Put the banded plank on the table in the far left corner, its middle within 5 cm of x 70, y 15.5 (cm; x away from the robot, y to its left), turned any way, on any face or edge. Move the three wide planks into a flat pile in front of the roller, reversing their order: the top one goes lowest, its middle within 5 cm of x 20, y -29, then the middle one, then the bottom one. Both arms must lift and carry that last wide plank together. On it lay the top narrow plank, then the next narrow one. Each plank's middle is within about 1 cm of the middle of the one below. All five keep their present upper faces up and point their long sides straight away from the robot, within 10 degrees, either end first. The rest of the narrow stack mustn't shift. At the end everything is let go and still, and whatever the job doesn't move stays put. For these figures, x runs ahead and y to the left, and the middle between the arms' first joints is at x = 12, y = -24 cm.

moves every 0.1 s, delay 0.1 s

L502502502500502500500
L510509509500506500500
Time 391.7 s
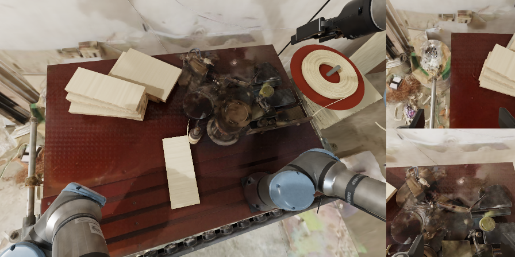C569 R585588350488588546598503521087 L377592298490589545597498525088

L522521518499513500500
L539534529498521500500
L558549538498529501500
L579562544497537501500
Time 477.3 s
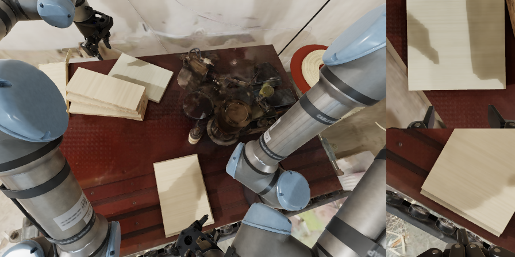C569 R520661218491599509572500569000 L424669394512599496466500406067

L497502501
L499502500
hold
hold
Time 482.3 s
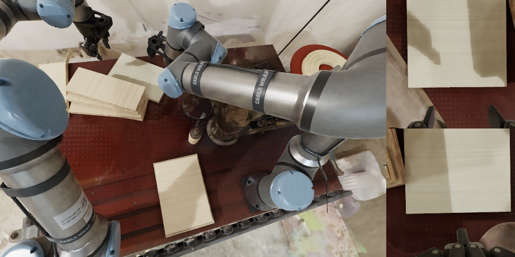C569 R494671369489599504534500594000 L423669394511599496466500406067

R500509500 L500512500500500500517
R500513500 L500518500500500500517
R501517499 L500523499500500500517
R501518499 L500525500
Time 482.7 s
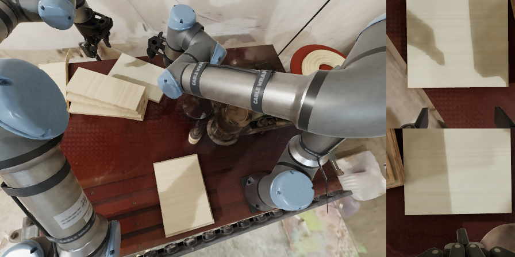C569 R494673369488599504534500594000 L423671394511599496466500406082

R501519499 L500526500
R501517499 L500524499
R501517499 L500524499
R501517499 L500525499
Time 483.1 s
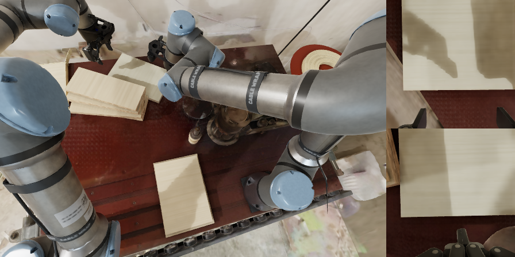C569 R494677369488599504534500594000 L423677394511599496466500406084

R501518499 L500525499
R501519499 L500526499
R501519499 L500527499
R501519499 L500527499
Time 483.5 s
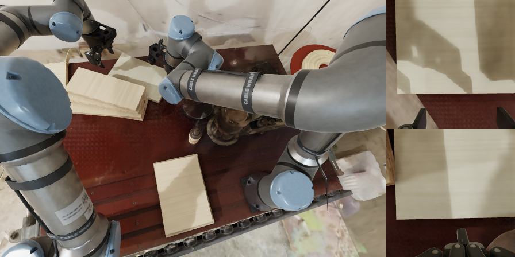C569 R494681369488599504534500594000 L423682394511599496466500406084

R501517499 L500524499
R501519499 L501524499
R500520499 L501524499
R500520500 L501522499
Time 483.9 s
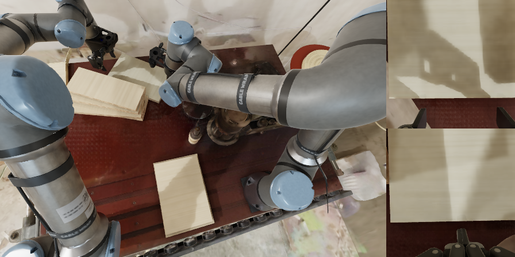C569 R494685369488599504534500594000 L423688394511599496466500406084

R500519500 L502521499
R498514500 L504515498
R496509501 L506511497
R493503501501500500500 L510507496499500499500
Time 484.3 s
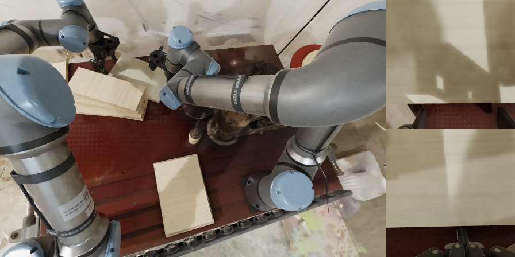C569 R494689369489599504534500594000 L423692394511599496466500406084

R490499502501499501500 L513506495
R491495502 L511503496
R494494501 L508500497
R496489504 L509495499
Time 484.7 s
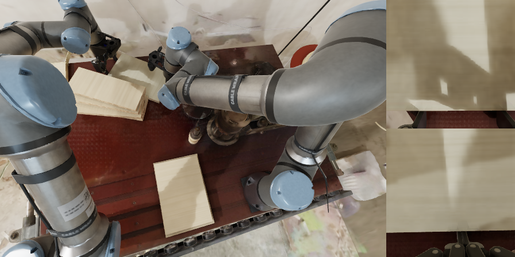C569 R492690369489599504534500594000 L424693394511599496467500406084

R497484506 L510490502
R498479509 L511484505
R499476512 L512480509
R499474512 L512479510
